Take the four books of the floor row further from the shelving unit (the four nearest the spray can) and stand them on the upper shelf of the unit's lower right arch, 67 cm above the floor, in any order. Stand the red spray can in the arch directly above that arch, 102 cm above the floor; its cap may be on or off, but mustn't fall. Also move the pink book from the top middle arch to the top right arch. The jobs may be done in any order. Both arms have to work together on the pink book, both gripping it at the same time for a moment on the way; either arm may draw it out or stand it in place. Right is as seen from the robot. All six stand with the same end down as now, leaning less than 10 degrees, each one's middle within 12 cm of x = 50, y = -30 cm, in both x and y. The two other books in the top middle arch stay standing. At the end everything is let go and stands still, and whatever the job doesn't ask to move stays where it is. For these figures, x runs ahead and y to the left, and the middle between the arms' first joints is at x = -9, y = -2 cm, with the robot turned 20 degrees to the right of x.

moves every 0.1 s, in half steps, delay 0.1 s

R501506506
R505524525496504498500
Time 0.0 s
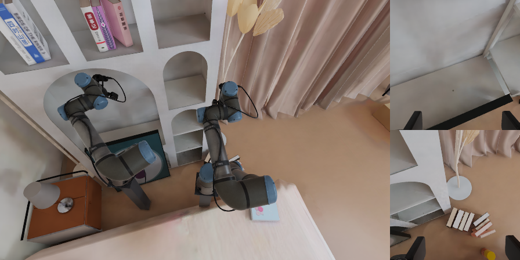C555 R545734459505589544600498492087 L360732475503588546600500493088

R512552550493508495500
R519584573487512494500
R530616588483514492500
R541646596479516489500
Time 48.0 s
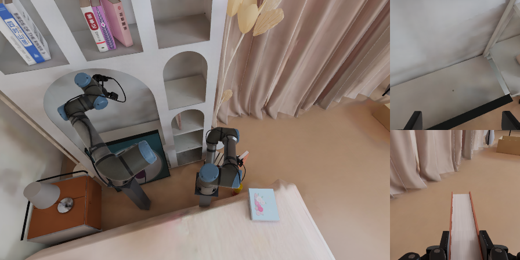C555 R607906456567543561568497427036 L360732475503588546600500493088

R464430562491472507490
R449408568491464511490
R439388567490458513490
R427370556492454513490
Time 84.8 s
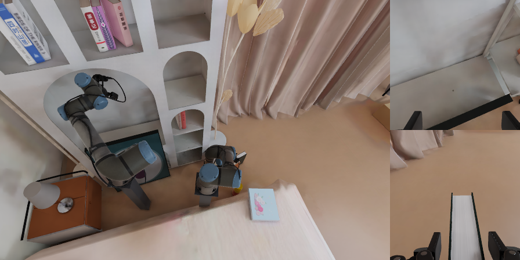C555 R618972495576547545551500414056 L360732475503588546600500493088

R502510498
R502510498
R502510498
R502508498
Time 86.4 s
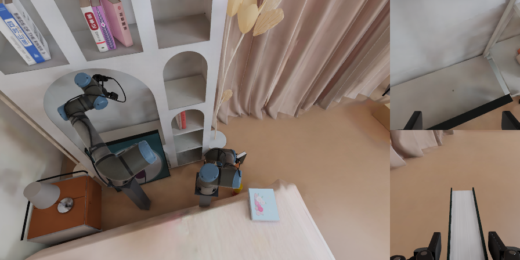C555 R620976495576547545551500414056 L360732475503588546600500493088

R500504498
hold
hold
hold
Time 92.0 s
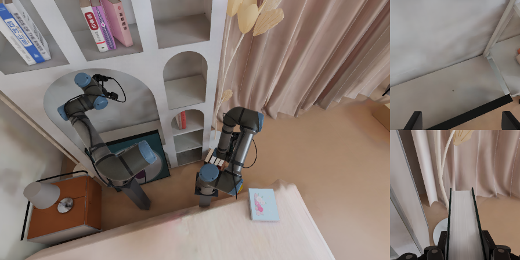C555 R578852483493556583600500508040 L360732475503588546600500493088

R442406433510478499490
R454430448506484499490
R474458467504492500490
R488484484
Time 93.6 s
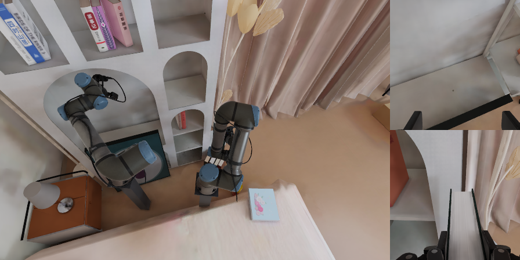C555 R546821478470550581593499536040 L360732475503588546600500493088

R312394489504466502490
R350416476503472504490
R406446479502482504490
R459478489502492502490
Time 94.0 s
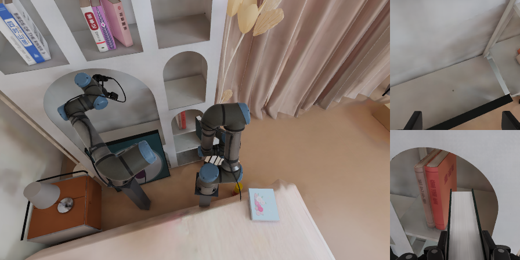C555 R514803476452548574584500554040 L360732475503588546600500493088

R490494497
hold
hold
hold
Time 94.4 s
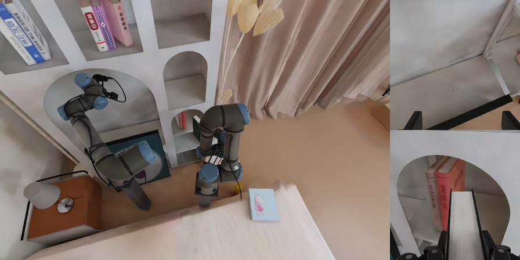C555 R511801476451547573583500556040 L360732475503588546600500493088

hold
R499502510
R490508535500506498490
R473516571500514498490
R454520599502522498490
R438520613504526498490
R422518613506526501490
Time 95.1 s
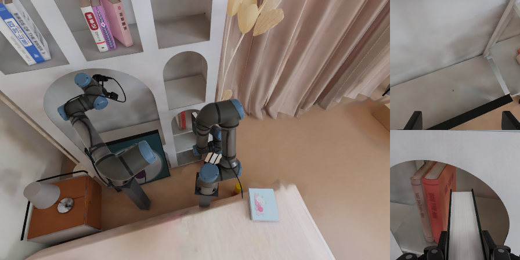C555 R505804489459547578588499548040 L360732475503588546600500493088

R413514602507526505490
R415510582509524507490
R429506558509520507490
R452504534505512505490
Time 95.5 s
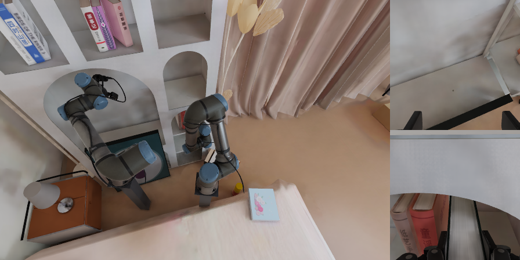C555 R491806506471542586594499533040 L360732475503588546600500493088

R478502513504506502490
R496500503
hold
hold
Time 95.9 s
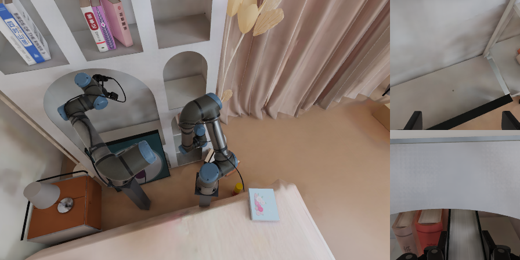C555 R486806509473540588596500529040 L360732475503588546600500493088

hold
R500506500
R500512500
R500514500
R500508502
hold
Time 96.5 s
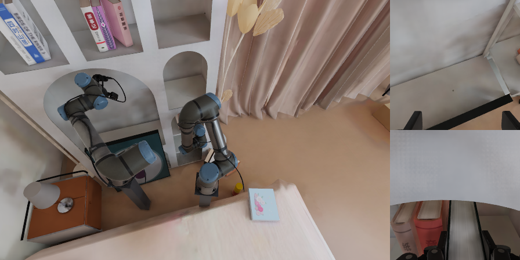C555 R486808509474540588596500529040 L360732475503588546600500493088

hold
hold
hold
R500498500500500500516
R500496500500500500516
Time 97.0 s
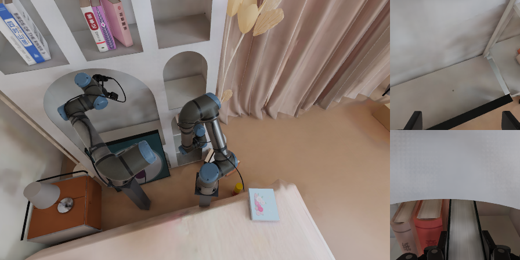C555 R486808509474540588596500529040 L360732475503588546600500493088

R500496500500500500516
R500500500498500500511
hold
hold
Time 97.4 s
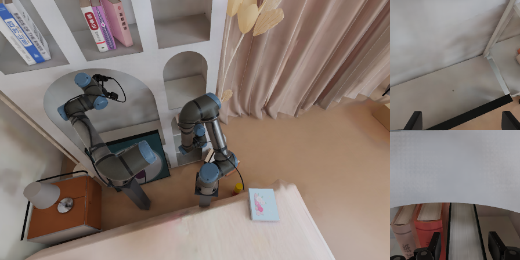C555 R486808509473540588596500529056 L360732475503588546600500493088

hold
R502522486496498500500
R509572455488498497500
R522626414479496493500
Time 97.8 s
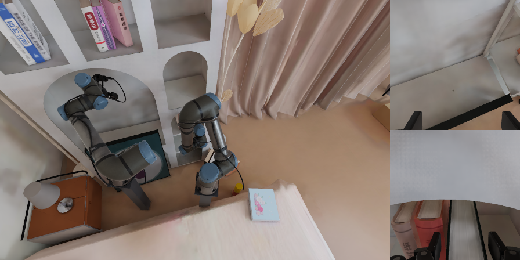C555 R486810508473541587596500529056 L360732475503588546600500493088

R532650387473496491500
R536630385473496491500
R528586417481498494500
R515538460490498497500
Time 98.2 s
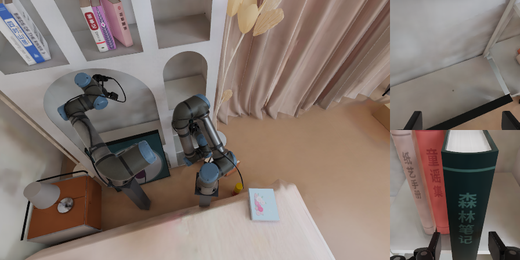C555 R492833489474555579595500532056 L360732475503588546600500493088

R503512490
R500502498
hold
hold
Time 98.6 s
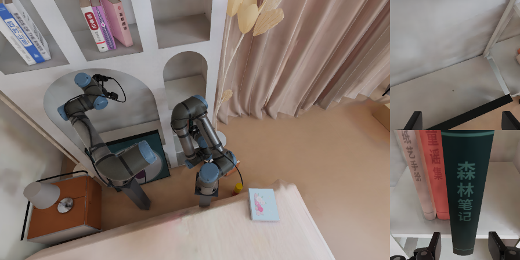C555 R493836486473557578595500532056 L360732475503588546600500493088

R500502498500500498460
R500500500500500498460
R500500500500500500460
R500502500498500500463
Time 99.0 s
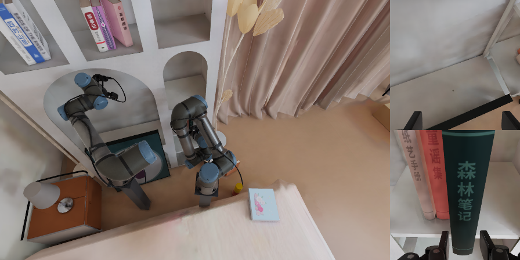C555 R493836486474557578595500532029 L360732475503588546600500493088

R500500500500500500479
R500500500500500500485
hold
hold
